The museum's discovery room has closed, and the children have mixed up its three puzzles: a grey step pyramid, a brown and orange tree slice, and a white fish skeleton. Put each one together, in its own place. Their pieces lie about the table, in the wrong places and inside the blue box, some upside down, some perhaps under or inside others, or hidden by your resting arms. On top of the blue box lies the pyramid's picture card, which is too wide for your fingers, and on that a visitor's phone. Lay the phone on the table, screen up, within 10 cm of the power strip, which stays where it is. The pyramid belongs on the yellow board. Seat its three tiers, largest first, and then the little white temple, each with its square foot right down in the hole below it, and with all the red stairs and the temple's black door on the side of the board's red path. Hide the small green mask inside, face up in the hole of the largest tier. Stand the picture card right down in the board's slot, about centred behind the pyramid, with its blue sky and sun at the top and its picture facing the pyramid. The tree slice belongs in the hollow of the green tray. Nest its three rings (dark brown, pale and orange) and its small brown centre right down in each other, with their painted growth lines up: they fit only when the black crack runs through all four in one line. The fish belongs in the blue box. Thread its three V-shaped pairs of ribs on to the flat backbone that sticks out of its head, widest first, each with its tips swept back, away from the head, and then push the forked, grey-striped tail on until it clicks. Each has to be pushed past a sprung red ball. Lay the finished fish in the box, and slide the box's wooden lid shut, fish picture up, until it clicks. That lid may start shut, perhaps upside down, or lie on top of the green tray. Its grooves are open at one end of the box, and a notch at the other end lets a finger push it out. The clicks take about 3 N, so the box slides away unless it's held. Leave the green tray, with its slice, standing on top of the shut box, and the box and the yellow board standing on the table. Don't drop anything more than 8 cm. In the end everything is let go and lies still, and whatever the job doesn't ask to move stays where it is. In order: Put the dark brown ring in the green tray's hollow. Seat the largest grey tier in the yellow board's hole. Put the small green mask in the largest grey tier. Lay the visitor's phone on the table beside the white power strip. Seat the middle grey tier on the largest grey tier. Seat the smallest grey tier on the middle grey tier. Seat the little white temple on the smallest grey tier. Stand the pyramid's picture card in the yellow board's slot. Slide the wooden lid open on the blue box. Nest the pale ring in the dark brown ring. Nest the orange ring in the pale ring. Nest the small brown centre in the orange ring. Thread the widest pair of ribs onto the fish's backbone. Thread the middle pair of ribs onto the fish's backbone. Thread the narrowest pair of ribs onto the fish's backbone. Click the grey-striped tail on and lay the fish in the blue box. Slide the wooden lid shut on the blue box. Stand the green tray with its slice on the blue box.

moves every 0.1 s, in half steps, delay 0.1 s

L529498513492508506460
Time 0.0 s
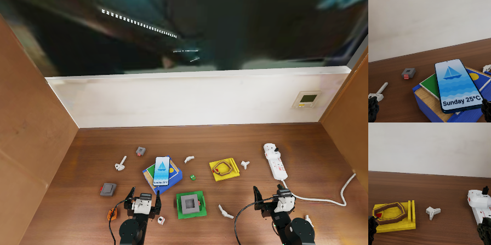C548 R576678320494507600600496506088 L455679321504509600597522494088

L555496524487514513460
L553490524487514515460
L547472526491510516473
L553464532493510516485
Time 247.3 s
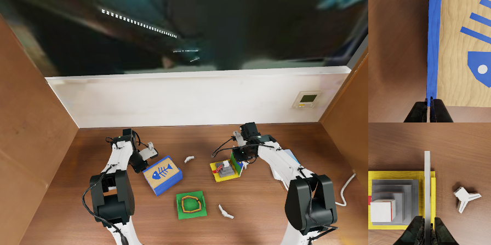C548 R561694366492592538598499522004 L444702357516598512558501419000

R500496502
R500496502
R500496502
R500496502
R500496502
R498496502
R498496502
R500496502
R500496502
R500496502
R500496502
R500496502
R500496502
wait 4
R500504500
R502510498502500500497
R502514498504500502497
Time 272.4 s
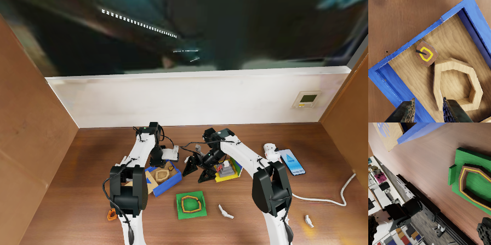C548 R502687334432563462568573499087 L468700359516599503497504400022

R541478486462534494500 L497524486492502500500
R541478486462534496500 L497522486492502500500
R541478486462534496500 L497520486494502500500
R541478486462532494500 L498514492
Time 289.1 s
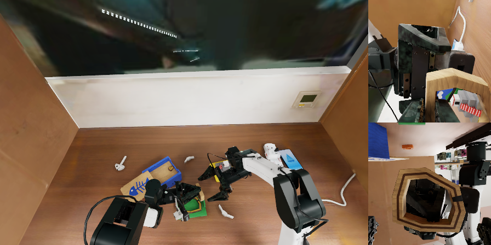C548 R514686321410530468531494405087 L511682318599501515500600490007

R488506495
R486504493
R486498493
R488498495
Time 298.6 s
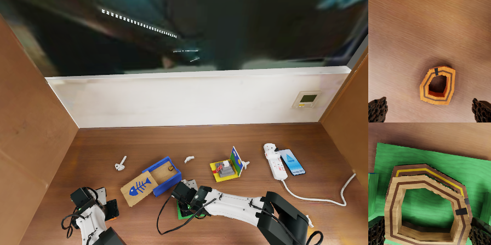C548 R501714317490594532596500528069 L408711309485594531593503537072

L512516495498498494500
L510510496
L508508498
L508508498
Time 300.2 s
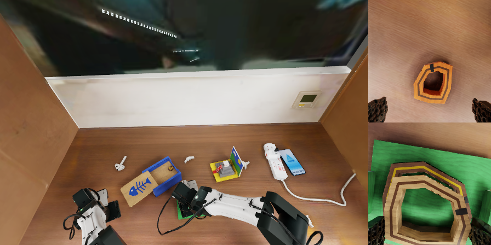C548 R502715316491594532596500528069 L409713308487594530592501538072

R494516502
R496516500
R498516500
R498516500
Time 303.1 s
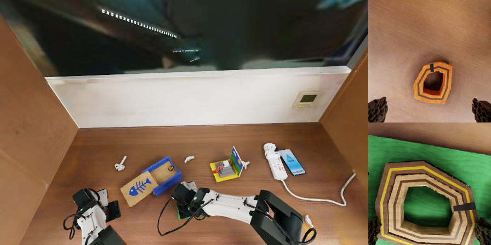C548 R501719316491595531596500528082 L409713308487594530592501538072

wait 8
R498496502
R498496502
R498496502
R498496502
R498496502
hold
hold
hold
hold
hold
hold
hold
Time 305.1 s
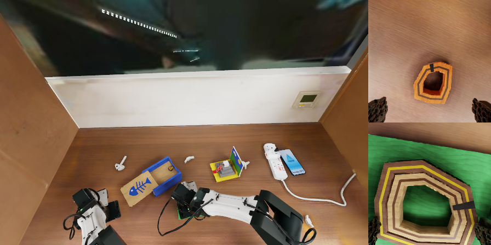C548 R501719316492595531596499527082 L409713308487594530592501538072

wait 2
R494490504500504502500
R488482509500508504500
R482452507504508510500
R480428501507506512500
R486430499504504510500
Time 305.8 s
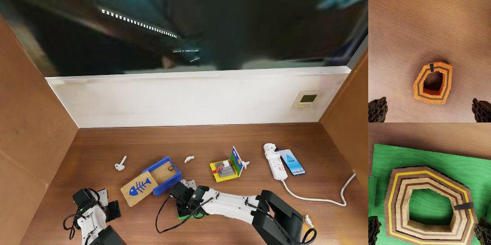C548 R500715317492595531597500525082 L409713308487594530592501538072

R482442501506502510500
R490478494502500504500
R499504488498498496500
R503514486496496494500
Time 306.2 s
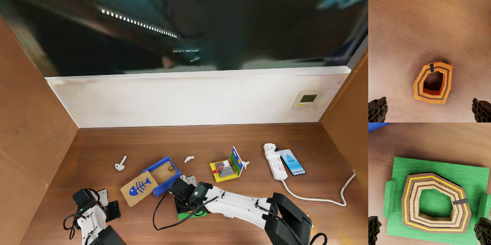C548 R499707318489594534597503524082 L409713308487594530592501538072

R501518488496496494500
R501522488496496494500
R503528486496494492500
R503528486496494492500
R503526486496494492500
R503526488496496492500
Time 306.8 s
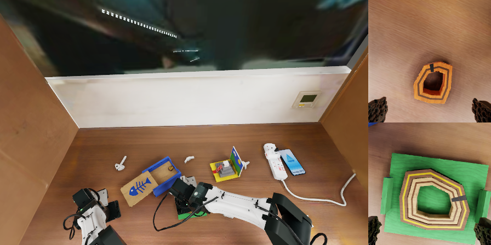C548 R499707317490594533597502525082 L409713308487594530592501538072

R505528488496496492500
R505526488496496492500
R503526488496496492500
R506526490496496492500
R506522492496498494500
R506514496
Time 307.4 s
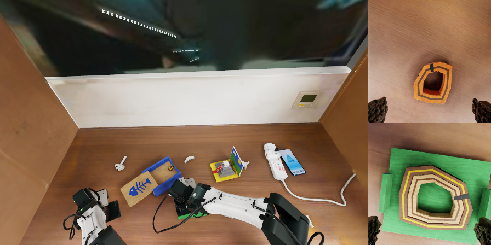C548 R499709316491594532596500526082 L409713308487594530592501538072

R506508496
R506508496
R504506496
R502504498
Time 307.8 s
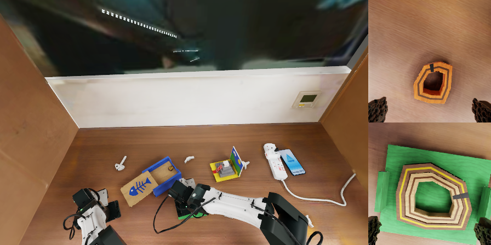C548 R500710316492595531596499527082 L409713308487594530592501538072

hold
hold
L500514502
L498526502500502500500
L500530502
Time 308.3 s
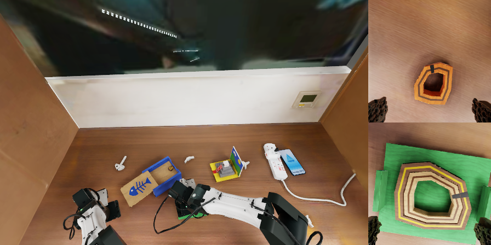C548 R500710315492595531596499527082 L408713309486594532592501538072

L512540493494504494500
L516544489494504494500
L516546489494504494500
L517546487494504494500
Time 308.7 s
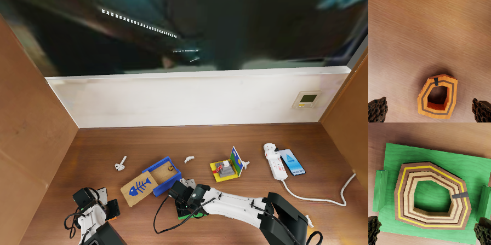C548 R500710315492595531596499527082 L407715311484593533593502538072

L517542487494504494500
L519538487494506494500
L519538487494506494500
L519536487494504494500
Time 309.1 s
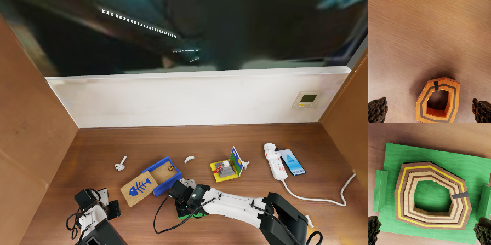C548 R500710315492595531596499527082 L407718311484593533593502537072

L519534485494502492500
L517530485494502492500
L515528485494502494500
L515526485494502494500
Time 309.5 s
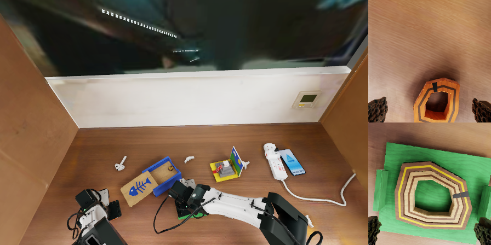C548 R500710315492595531596499527082 L407719311485593533593502537072

L515526485494502494500
L515526485494502494500
L513520487496502494500
L508510494
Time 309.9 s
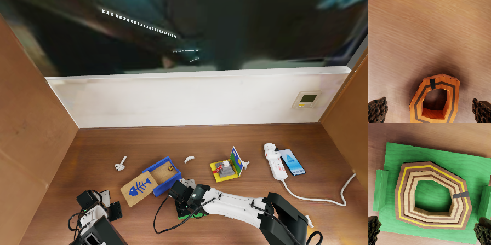C548 R500710315492595531596499527082 L408721310487594531593501536072

L504504498
hold
hold
hold
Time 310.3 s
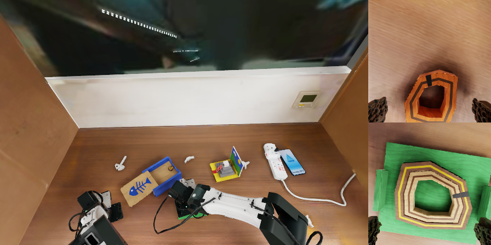C548 R500710315492595531596499527082 L409722309488594531593500536072

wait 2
L498500498500500500460
L500500498500500500460
L500500500500500500480
L500500500500500500490
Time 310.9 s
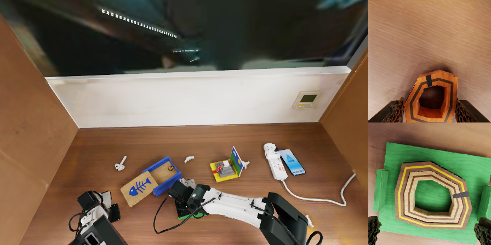C548 R500710315492595531596499527082 L409722309488594531594500535041

L498500500500500502490
L500500500500500500490
hold
hold
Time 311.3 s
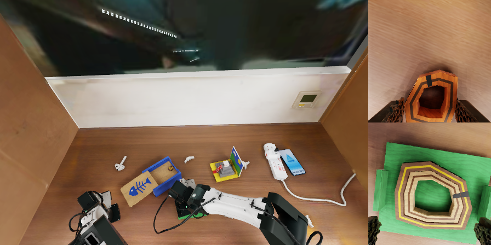C548 R500710315492595531596499527082 L409722310488594531594500535041

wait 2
R530504499498500498506 L492490502502498502490
R560508495496498498506 L484480505504496504490
R580504494 L476470507506494508490
R560480505500496506500 L474468509506494508490
R550468504494510510500 L478456511508496508490
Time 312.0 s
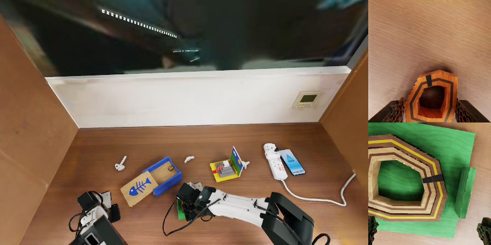C548 R511716313497596526596495526087 L409722309488594531594500535041

R552472498486524511500 L481444513510498506490
R544468500483534515500 L483416515510510508490
R523460511485538519500 L487396517510524510490
R503456514489532521500 L485400521513528513490
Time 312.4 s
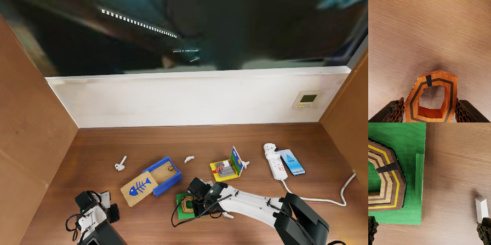C548 R520714312499598518599498516087 L411717307492595529594498534041

R499458514491532520500 L501404528515534513490
R499458516491532522500 L523410527511536512490
R503460516491532520500 L531414529511536512490
R505458516491532518500 L541416532513540511490
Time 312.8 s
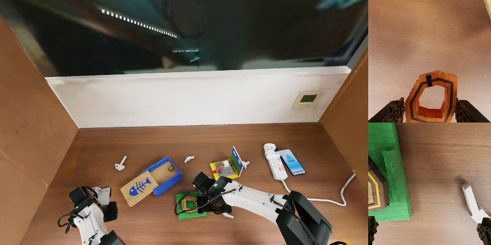C548 R524714312499600508600502499087 L414706308496595531598498518041

R505458516491534518500 L551422528512542509490
R501458516493530518500 L547432526512538507490
R505468514489532517500 L553436528512538507490
R509478512487532515500 L563442525512540507490
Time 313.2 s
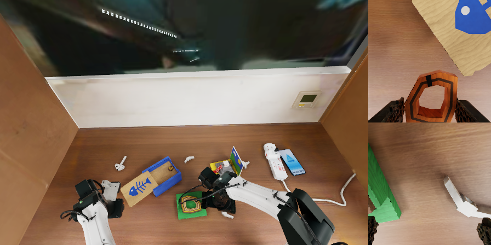C548 R529713312497600500599503483087 L424698310502595532600498498041

R509482514489530513500 L559448523512536507490
R511482512485532513500 L561452523512534507490
R514482509481536513500 L569458521508532508490
R509482512486530511500 L553462518508524508490
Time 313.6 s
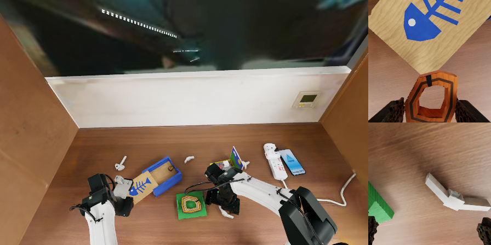C548 R533713311494599491594503467087 L435695311508594532597499476041

R510488506486530511500 L551464522510522508490
R516494495482530509500 L557466527512526507490
R522498493482528507500 L555466528512524505490
R522500491480530507500 L557474525510524504490
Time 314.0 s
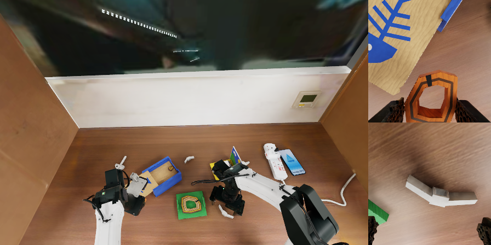C548 R536713311489598484589502454087 L446694313513594530592500461041

R522502489476532507500 L563480527508526504490
R520500493478530507500 L561484525506524504490
R514506497480532509500 L563488525506524502490
R510510502482532511500 L569488527508526502490
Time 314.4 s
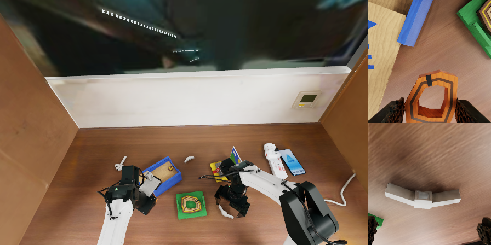C548 R541714310484595475580498440087 L459694314519594527582500443041

R508510500484530509500 L563486525508524502490
R498502504494518506500 L567488523508524500490
R488494511506508504500 L573490525508526500490
R485490517512502503500 L575490525508528498490
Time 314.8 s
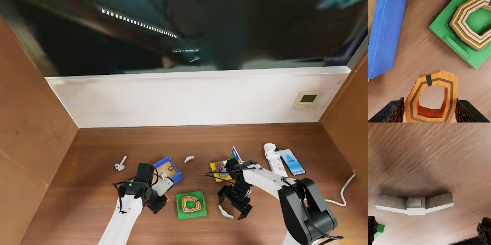C548 R543716310479593471572495431087 L470696316524594523570500429041

R490490510508500504500 L577494525508530498490
R492488506506500502500 L581496526510532498490
R494488504 L573494523508530496490
R494488504 L575500521508532496490
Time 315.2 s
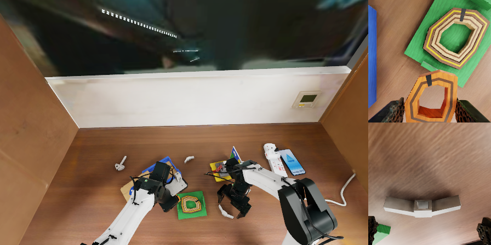C548 R542716311478594473571497430087 L483700317528594519556500417041

R494488504 L581504524508536496490
R494488504506500502500 L575502521508534496490
R494488504506500502500 L559512513506532498490
R496490506 L544514510506528496490
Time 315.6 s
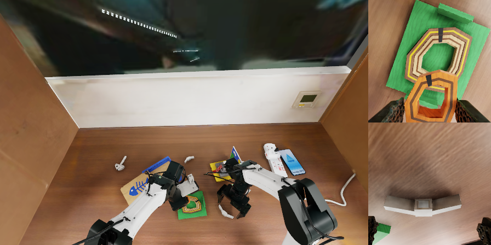C548 R542716311478594473572497430087 L493705318530594513541499409041

R498494504 L538518508504526498490
L532518503502522498490
L528516501502518498490
L524512501502516498490
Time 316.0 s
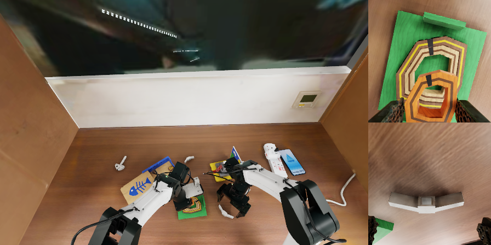C548 R542715311477594475571499430087 L497709318531594509530499405041

L520510499500512498490
L516510499502510498490
L512510501502506498490
L508512500
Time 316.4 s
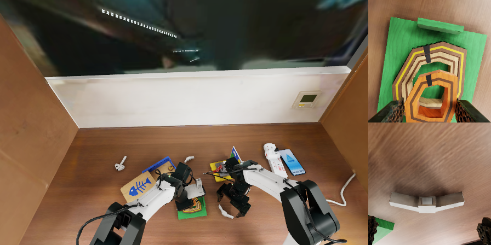C548 R542715311477594475571499430087 L499711319532594508526500403041

L504518496500504500490
L504514496
L504508496
L504504498
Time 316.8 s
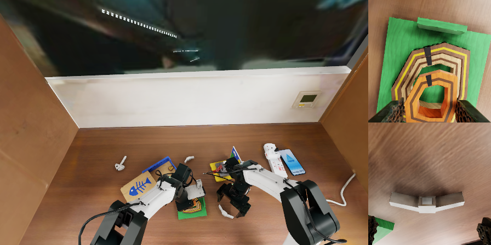C548 R542715311477594475571499430087 L499713319532594509525500403041

L504502498
L504502498
L504502498
L504502498
L504500498
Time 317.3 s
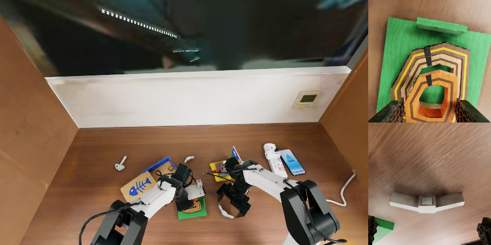C548 R542715311477594475571499430087 L499714319532594509524501403041

hold
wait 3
L500506500
L502512502500502502490
L500516500
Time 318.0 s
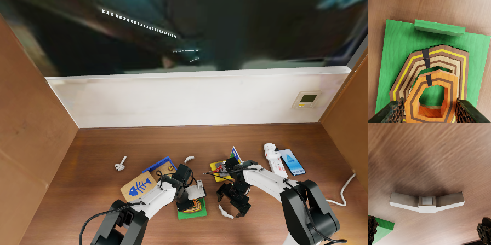C548 R542715311477594475571499430087 L500714319533594508524501403041

L500514500
L498512500
L498508502
L498504500
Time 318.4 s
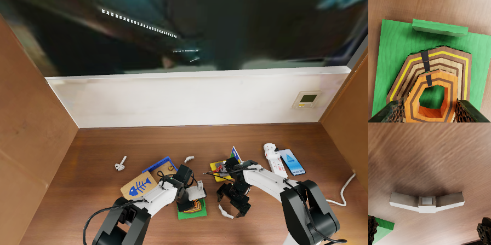C548 R542715311477594475571499430087 L500716319532594508523500403041

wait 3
L498502502
L496502502
L496502502
hold
hold
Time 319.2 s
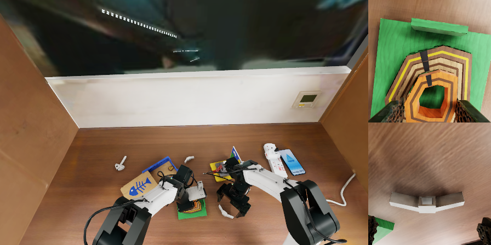C548 R542715311477594475571499430087 L500717319532594508522500403041

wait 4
L498500500
hold
L500502500
L500504500
L500506498498500500490
L498508496
L500504498
hold
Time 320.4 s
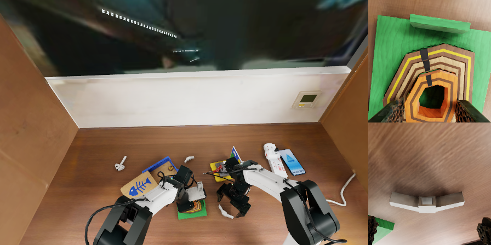C548 R542715311477594475571499430087 L500718319532595508522500403041

hold
hold
L500500498498500500514
L500500498498500500514
L500500498498500500510
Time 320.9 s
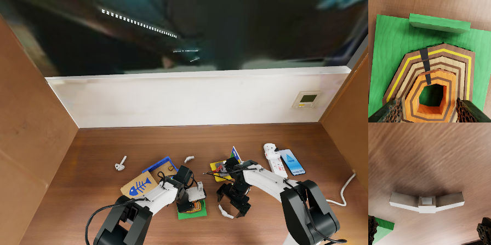C548 R542715311477594475571499430087 L500718319532595507522500403049

hold
hold
hold
hold
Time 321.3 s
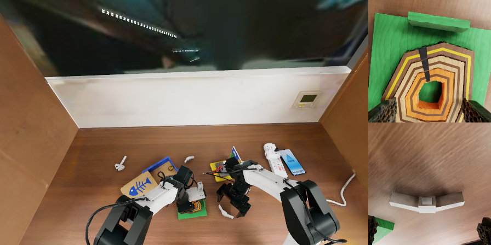C548 R542715311477594475571499430087 L500718318531595507522500403054

hold
L502498502
L502498502
L502498502
hold
L502498502
L504498502
L504498502
hold
L502498502
L502498502
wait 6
L500490498
L500484494502500498500
L500456508508500496500
L501430522512498493500
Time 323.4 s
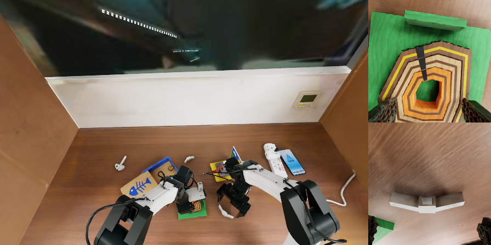C548 R542715311477594475571499430087 L499718317531595505522498403054

L503416526516498493500
L501416522516498493500
L474420537514486491488
L453418562514474489488
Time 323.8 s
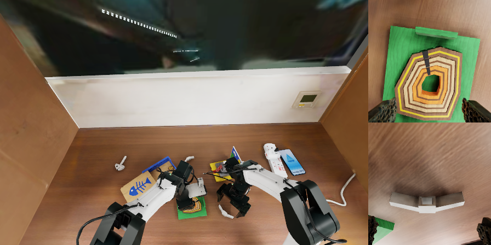C548 R542715311477594475571499430087 L500708319532594507523499403051

L444434581514470489494
L448452580510472492500
L455472564506478494500
L457482564504480494500
